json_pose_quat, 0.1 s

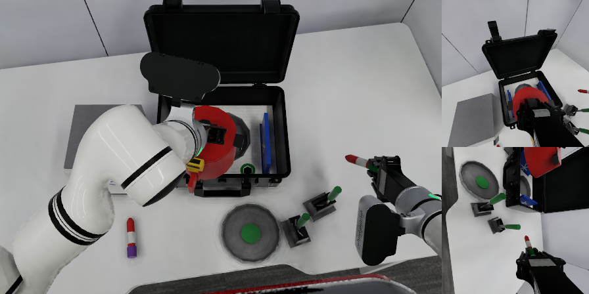R 341 -291 152, 70 -3 -72, 71 -5 70, 19. L 420 21 234, 53 -19 -83, -34 -94 0, 28. Camera 107 26 827, 42 -5 -91, -11 -99 0
{"right": {"position": [0.341, -0.291, 0.152], "rotation": [0.270, 0.675, 0.634, 0.264], "gripper": 0.019}, "left": {"position": [0.420, 0.021, 0.234], "rotation": [0.051, 0.942, -0.164, 0.288], "gripper": 0.028}}

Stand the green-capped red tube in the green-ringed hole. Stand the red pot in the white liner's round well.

{"right": {"position": [0.357, -0.283, 0.177], "rotation": [0.297, 0.566, 0.742, 0.200], "gripper": 0.000}, "left": {"position": [0.467, -0.005, 0.231], "rotation": [0.028, 0.948, -0.095, 0.303], "gripper": 0.000}}
